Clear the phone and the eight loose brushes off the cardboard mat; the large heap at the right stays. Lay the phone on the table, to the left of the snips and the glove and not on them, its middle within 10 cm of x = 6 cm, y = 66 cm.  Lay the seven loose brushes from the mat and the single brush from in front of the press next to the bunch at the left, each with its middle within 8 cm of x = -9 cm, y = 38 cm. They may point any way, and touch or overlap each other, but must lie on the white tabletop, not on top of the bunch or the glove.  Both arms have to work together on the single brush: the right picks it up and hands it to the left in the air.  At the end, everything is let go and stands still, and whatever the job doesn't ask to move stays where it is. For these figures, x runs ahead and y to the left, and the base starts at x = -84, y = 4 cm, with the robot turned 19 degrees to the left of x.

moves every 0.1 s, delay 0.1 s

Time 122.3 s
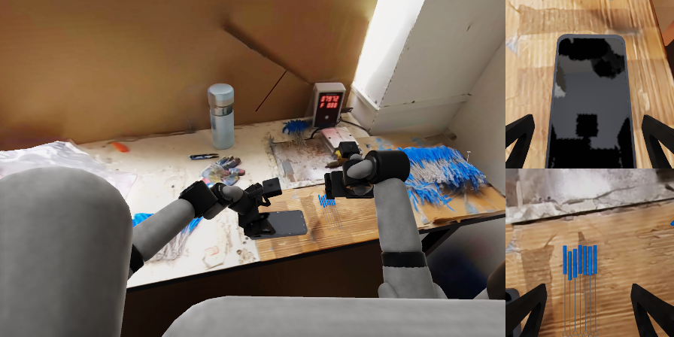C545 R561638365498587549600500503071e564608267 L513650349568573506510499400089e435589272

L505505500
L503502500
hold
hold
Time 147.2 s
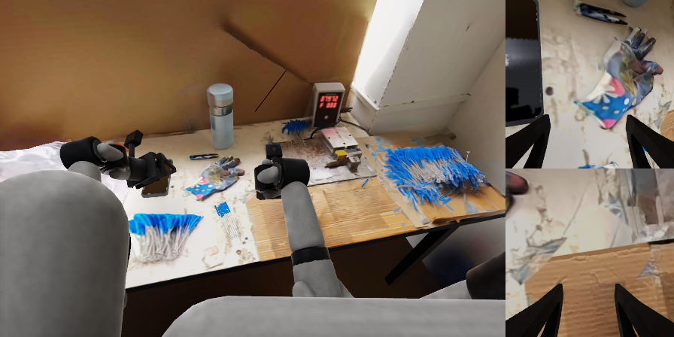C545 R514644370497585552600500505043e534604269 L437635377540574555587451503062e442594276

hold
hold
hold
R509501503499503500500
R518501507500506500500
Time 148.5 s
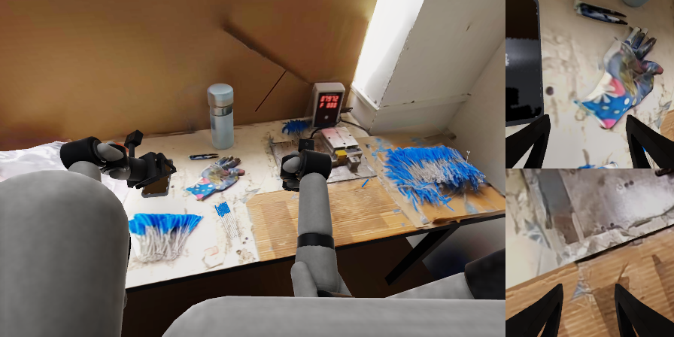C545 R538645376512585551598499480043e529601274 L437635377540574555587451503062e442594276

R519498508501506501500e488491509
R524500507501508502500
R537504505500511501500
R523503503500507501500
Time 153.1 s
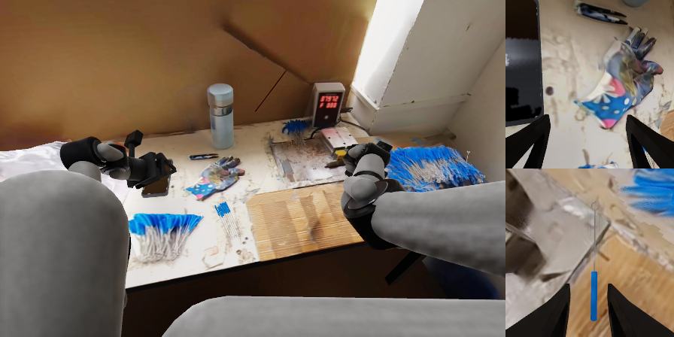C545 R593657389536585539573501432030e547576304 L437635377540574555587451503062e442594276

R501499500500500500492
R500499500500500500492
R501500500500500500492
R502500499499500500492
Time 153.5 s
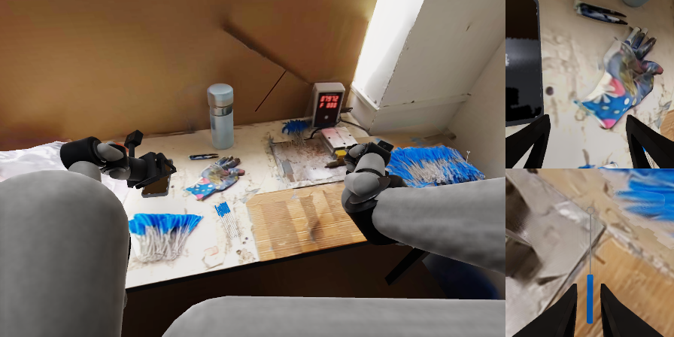C545 R594656389537584539573501431018e547575304 L437635377540574555587451503062e442594276

R501500499500500500493
R500501499500500500495
R501500500500500500495
R500501500500500500495
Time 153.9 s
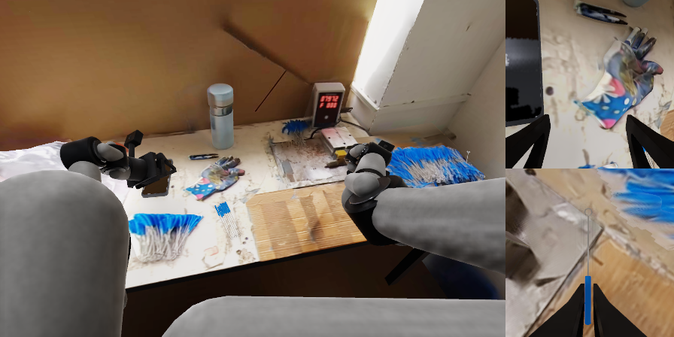C545 R594656389537584539573501431006e547575304 L437635377540574555587451503062e442594276

hold
R498501500
hold
R500494500500500500506
R500486500
R499475501
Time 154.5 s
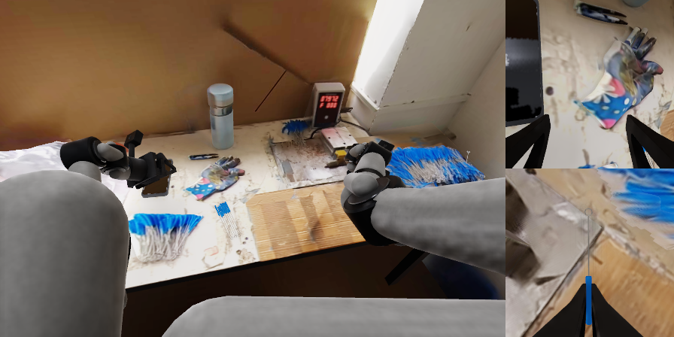C545 R594655389537584539573500432004e546575304 L437635377540574555587451503062e442594276

R499470500
R498481501e487489503
R498494501e496492503
R498500501
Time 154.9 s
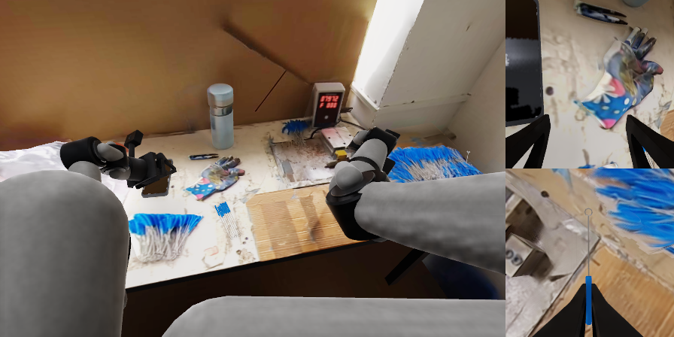C545 R594646389537584539573500431004e539572305 L437635377540574555587451503062e442594276

hold
hold
R502499500
hold
hold
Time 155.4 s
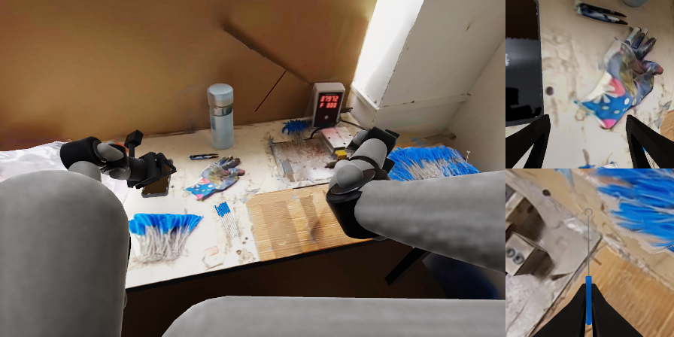C545 R594646389536584539573500432004e539572305 L437635377540574555587451503062e442594276

R497499500501499502500 L503500500
R493498499502498504500 L506499500501500499500
R483495497504495508500 L513499500501501496495
R475494495505493511500 L520499501502501494495
R468494495506491514500 L526498501503501492494
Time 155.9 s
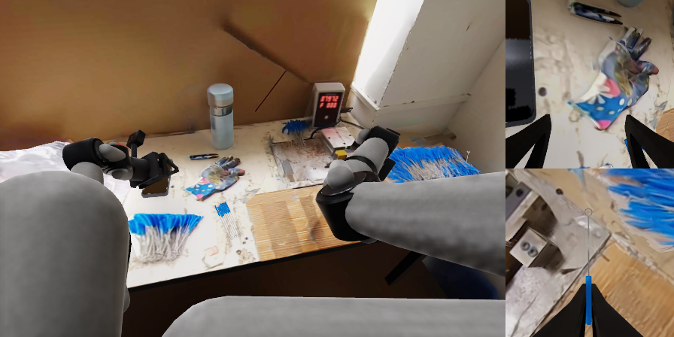C545 R591644389528584545576509436004e535572303 L440635378542572555586449502059e443595276

R465494495506490515500 L531497501503502491500
R466491496507490515500 L530498501503501491495e508507497
R469495493507491515500 L531497502503501491500
R471501488505492515500 L530498502502502492495
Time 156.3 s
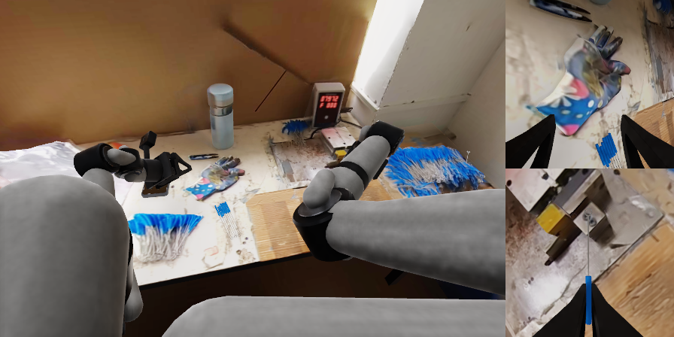C545 R577638389504582558581531450004e527577298 L451634378551564557579438498053e447598275

R471501488505492514500 L530498502503502492500
R469497493507491514500e507529480 L532496502503502492495
R470498493507490514500e512531479 L533497501503502491500
R475501491506490513500 L533497502503502491500
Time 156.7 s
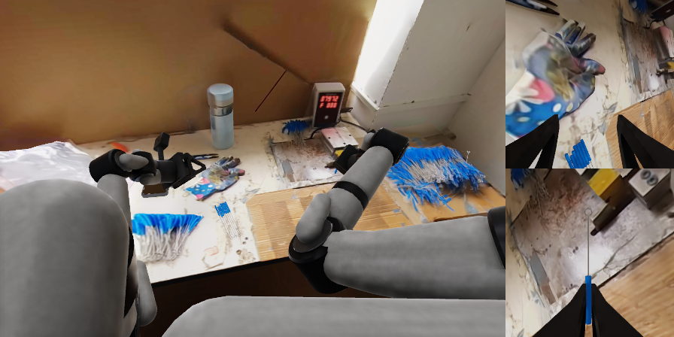C545 R564636387479573565577553465004e527586292 L463633379559556558572431494047e452600274

R475504489505491513500 L531497503504501491500
R470499493507491513500 L532496502504502491494
R468495495508490514500 L533496502503502490494e507504496
R469495494507490514500e513517485 L533495502503502490494e507504497
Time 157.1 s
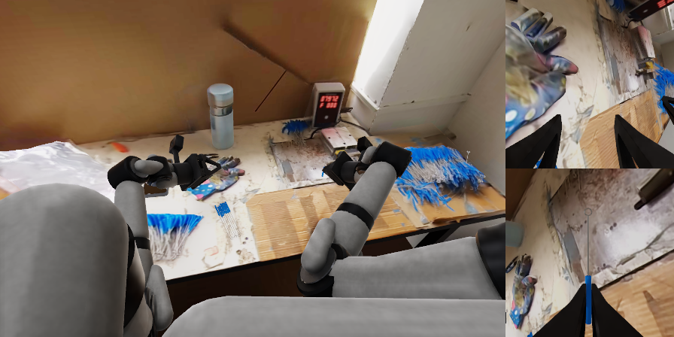C545 R552637384457560567569570481004e530594285 L475632379566546559563423490042e457603273

R471498492506490514500e514516485 L529498502503501492500
R473500491506490513500 L528500501503501492500
R469499493507490514500 L532500500502502491500
R466499494507490514500 L531498501503502491494
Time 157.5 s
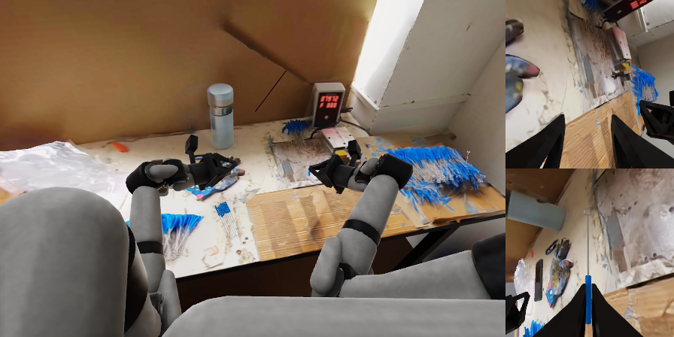C545 R541634382438542566555583499004e534599281 L487631380572536559554417485037e461604273

R467498494507490514500 L531496502503502490494
R470498494507490513500 L530497501503502491494
R473498494506491511500 L527497501502501492500
R479499495504493508500 L520497501502501493500
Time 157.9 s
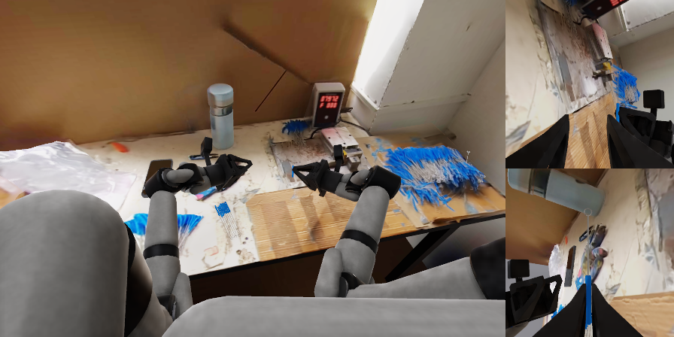C545 R529633380423522560538592514004e536601278 L498630381577526559544412481030e465605272

R483499497503494507500e509504497 L515498501502501494500
R485499498503495506500e509504498 L512499500502501496500
R488502497502496504500 L512498500501501497500
R490498499502497503500 L510499500501501497500
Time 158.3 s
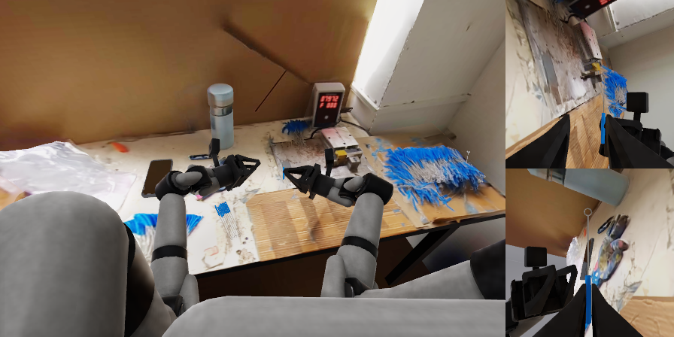C545 R523633379418512555527594521004e538602277 L504630381579520558539410479029e467606272

R489497499502497504500 L508499500501500497500
R492498499502497503500 L506499500
R491498499502497503500 L506499500501501498500
R491497499502497503500 L507499500
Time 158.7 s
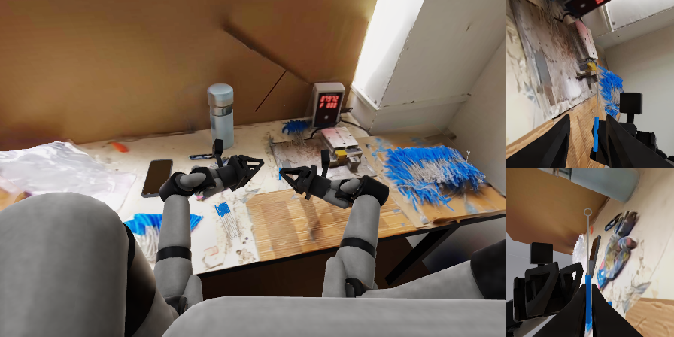C545 R520633378416507553522595523004e539603277 L506629381579518558536409479029e469606272

R490497499502497503500 L507499500501501498500
R494498500502498502500 L504498500
R497499500 L503499500
R498499500 L502498500
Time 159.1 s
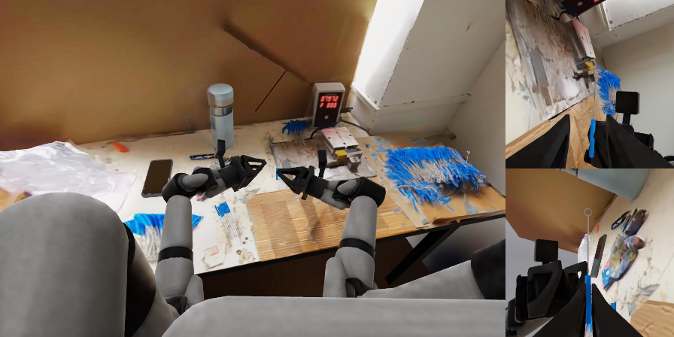C545 R518633378414503551519595526004e539603277 L507629381580517558535409478029e469606272

R498498500 L502498500
R498498500 L502498500
R498499500 L502498500
L502499500
hold
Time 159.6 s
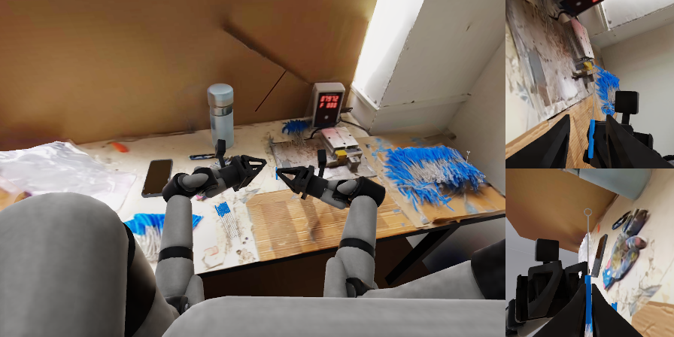C545 R518632378414503551519595526004e540603277 L508629381580516558534409478029e469606272

hold
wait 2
L503500503
L506500505
L512502508500503500500
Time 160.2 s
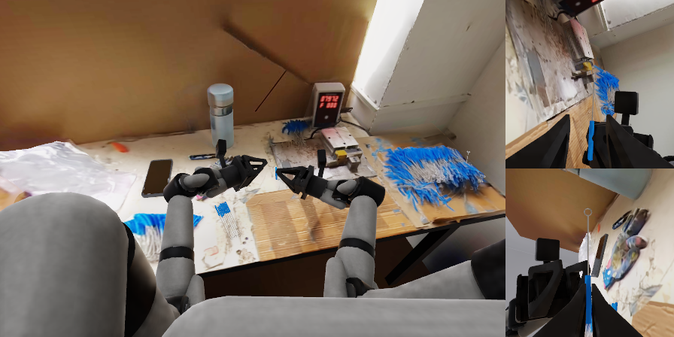C545 R518632378414503551519595527004e540603277 L509630382580516558534408478029e469606273

L513500512501503501500
L509497511
L508497509501502501500
L508501507
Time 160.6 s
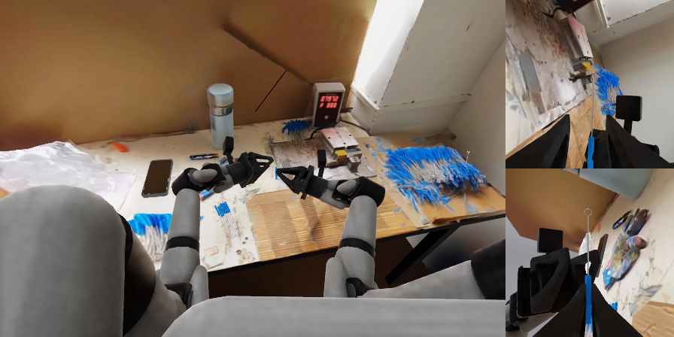C545 R518632378414503551519595527004e540603277 L513630385582516555534409476029e470604277

L507500506500502501500
L506499506
L505499506501501500500
L506500505501502500500
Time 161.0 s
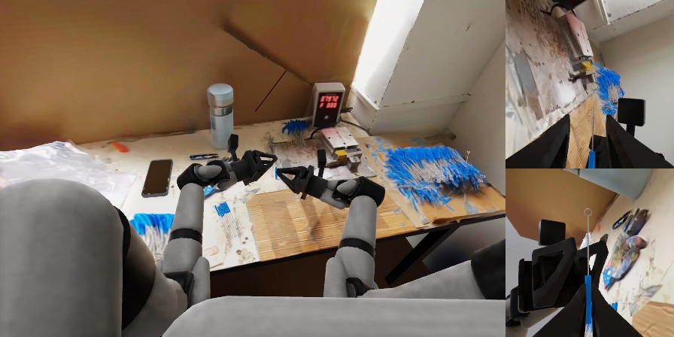C545 R518632378414503551519595527004e540603277 L516630387583516553534409476029e470602281

L505500505
L504499505
L502498503500500500495
L501500501500501500495
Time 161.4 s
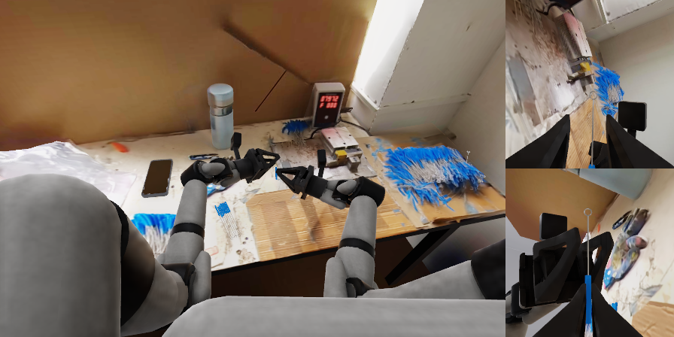C545 R518632378414503551519595527004e540603277 L518630389584516552533409474028e470600283

L500500500500500500492
L500500500500500501492
L499501500500500501492
L499501500500500501493
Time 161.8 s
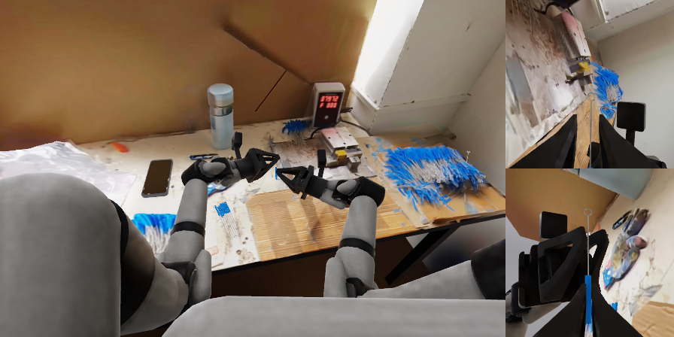C545 R518632378414503551519595527004e540603277 L519630389584516552533409474016e470600283

L499501500500500501494
L499501500500500500495
L499501500500500500495
L499501500500500500495
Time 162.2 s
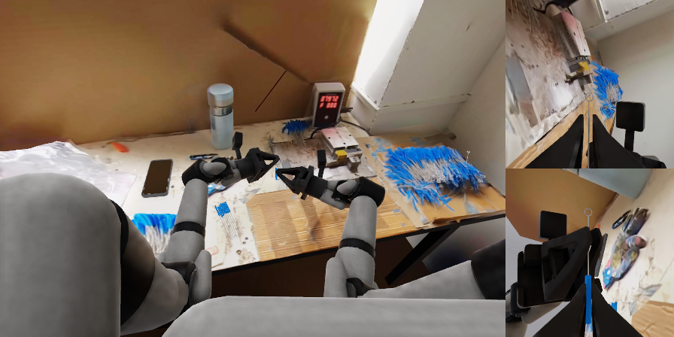C545 R518633378414503551519595526004e540603277 L519630389584516551533409474006e470600283

L499501500500500500495
L499501500500500500495
L499500501500500500495
L499500501500500500506
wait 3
R500500500500500500518
R500500500500500500518
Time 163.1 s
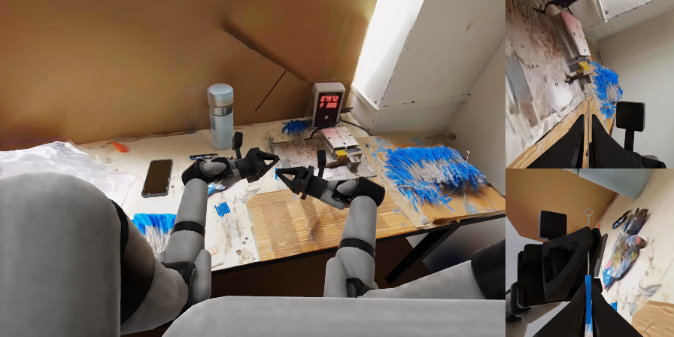C545 R518632378414503551519595526007e540603277 L519630389584516551533409474006e470600284

R500500500499500500512
hold
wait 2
R505501497 L498500497
R510501495 L495499496
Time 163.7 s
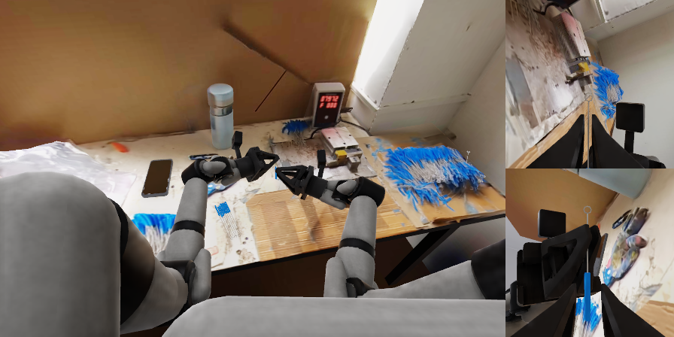C545 R518632378414503551518595526021e540603277 L519630389584516551533409474006e470600283

R521499490 L488501492499499504500
R528499485 L483503487498499507500
R533502485 L480507482497499512500
R531504486 L479511480497499516500
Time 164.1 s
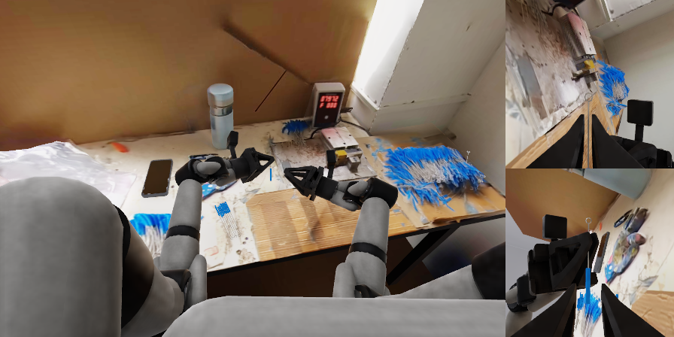C546 R523628366414502551518595527021e540602266 L512627378583522551540412474006e465599272

R526501491 L479512479497499518500
R522499494 L479513478496499518500
R521500496 L479513478496499519500
R521499497 L479513478496499519500
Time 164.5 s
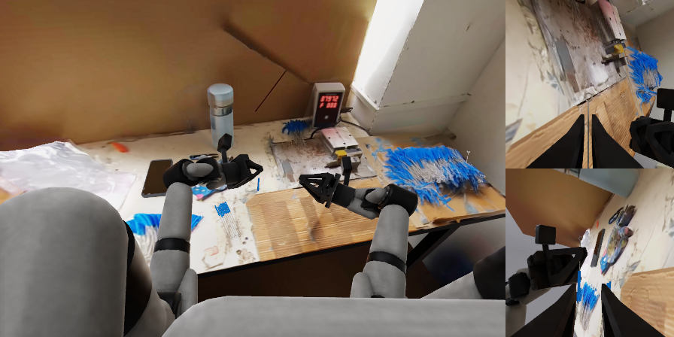C546 R532629362414503551519595526021e546604263 L503630371574543552560423477006e462602266

R519499498 L480513478496499519500
R516500497e518502496 L481513477496500519500
R510502497e515502496 L481513477496500519500
R507505498 L479512477497499520500
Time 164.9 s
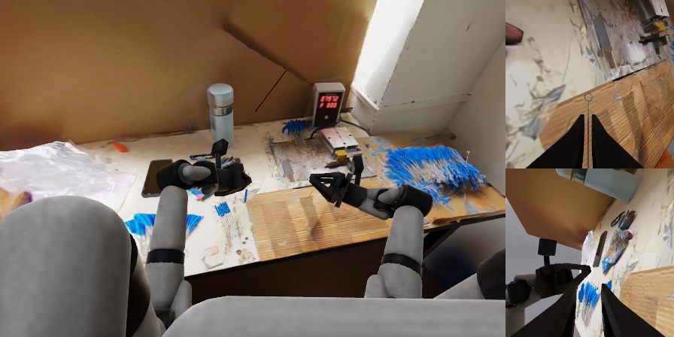C546 R539628361414501551518595527021e551604263 L494634363559562551578441481006e460604260

R503504499 L480512477497499520500
L480512477496499519500
L479512478496499519500
L479510478496500519500
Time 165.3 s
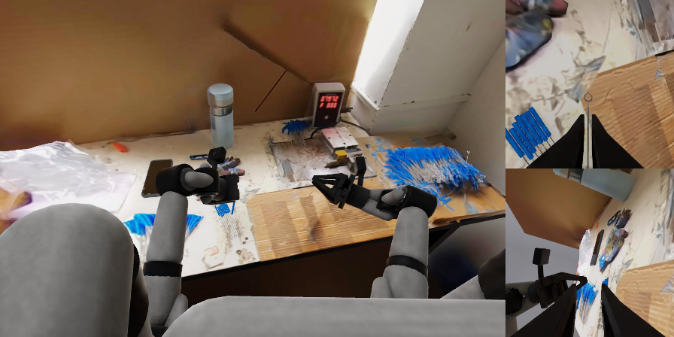C546 R540628360414503551519594527021e553604262 L485638355539578549592463485006e459605255

L480511477496500519500
L479511478497499520500e504505486
L480514478497499517500e505505484
L484514479497500512500
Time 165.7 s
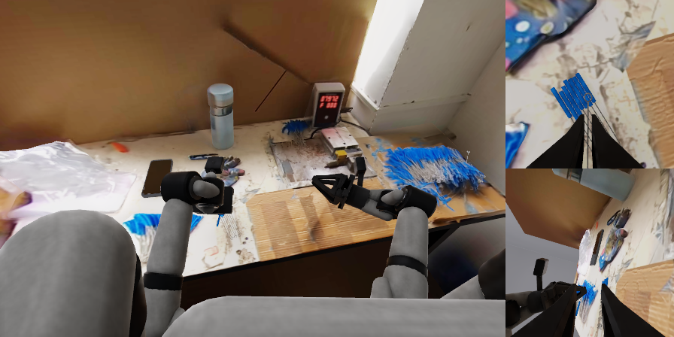C546 R540629360414503551519595526021e553604262 L476643348515587547599490487006e458606251

L492510485498500507500
L493511489498500504500
Re505501498 L494511492
Re505501497 L493512492500500502500e502502490
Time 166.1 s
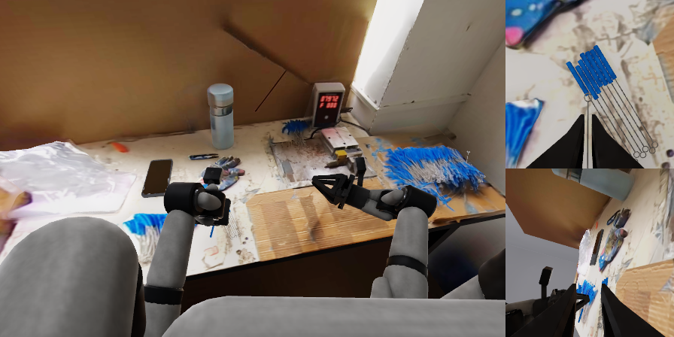C546 R540628360414502551518595526021e553604262 L472647343507589545599498487006e457607246

R501502499 L495510493e505503490
L499507494
L502503499
L500504500
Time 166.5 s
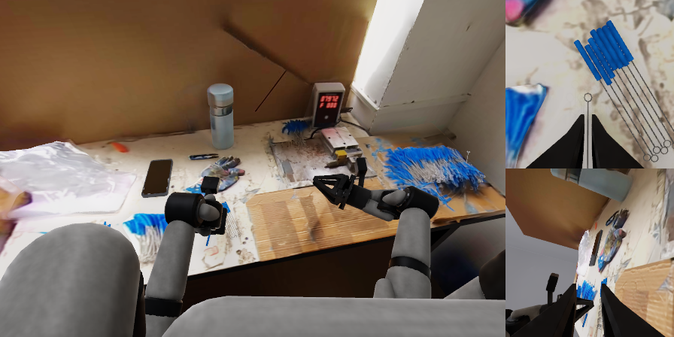C546 R541629360415503552519595526021e554604262 L470652340506590544599500488006e457608243

L500506499
L499506499
L499507498
L500506498
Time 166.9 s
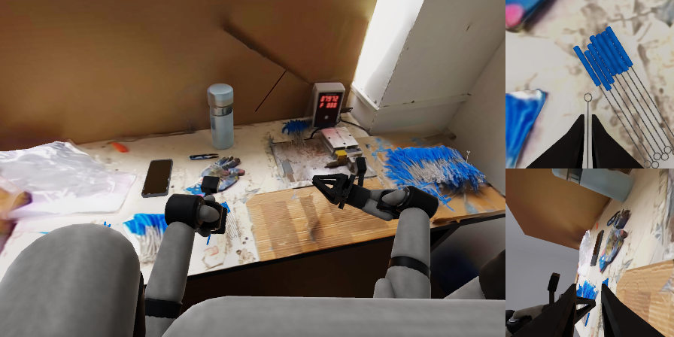C546 R540628360414503552519595526021e554604262 L470652341506589546599500487006e457608242

L500503499499500501515e506502499
L500502499499500501515e506502499
L504501498499501499510
L505501497
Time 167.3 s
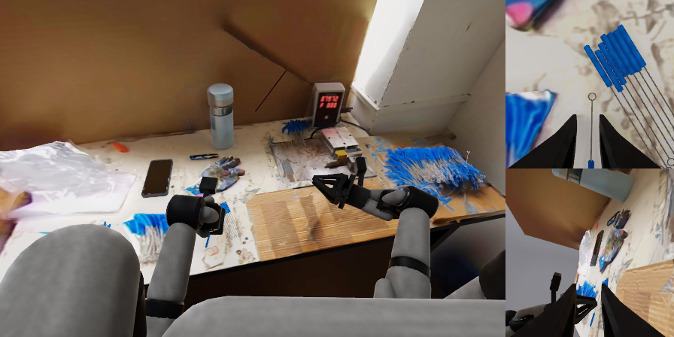C546 R540628360414503552519595526021e554604262 L468653341504589546599502488018e458608242

L505501497
L504501497
L503501498
L502501498
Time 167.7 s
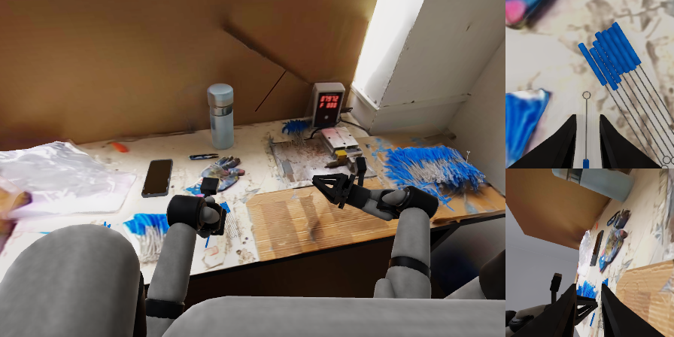C546 R540628361414503552519595526021e554604262 L469654341505589545599501487019e458608242

hold
hold
hold
L500491499
L500482498
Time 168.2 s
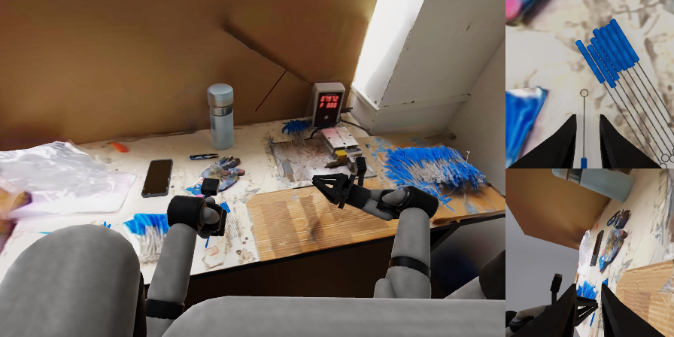C546 R540628361414503552519595526021e554604262 L469654340505590544599501487019e458608242

L499464499
L497453497
L496457500
L493467503503498503500
